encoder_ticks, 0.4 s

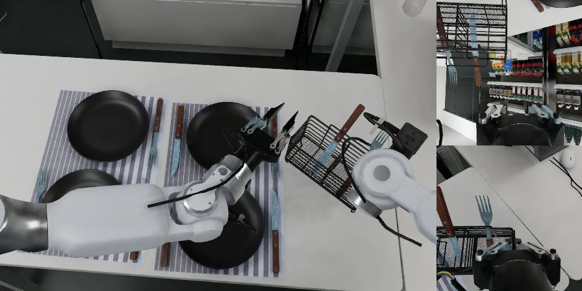R joints 38 39 -75 103 159 2 83, 550 -276 174, 35 -26 -90, -59 -81 0, 3. L joints -28 -56 80 -106 91 14 39, 630 -64 286, 84 -53 -10, 53 85 -3, 32. Camera 147 31 1102, 43 4 -90, 9 -100 0
2479,2495,1190,3222,3853,2068,2989,3,1729,1410,2954,846,3079,2210,2493,32

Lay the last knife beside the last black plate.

2479,2495,1190,3222,3853,2068,2989,0,1786,1333,2982,874,3185,2286,2539,32
